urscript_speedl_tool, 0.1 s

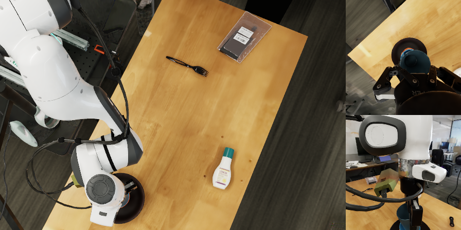R -179 1279 59, -3 100 0, 86 2 51, 74. Camera 1420, 0 97 25, 100 0 0

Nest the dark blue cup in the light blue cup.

speedl(in_tool([0.000, 0.001, 0.028, -0.03, 0.00, -0.01]), a=5)
rq_move(151)
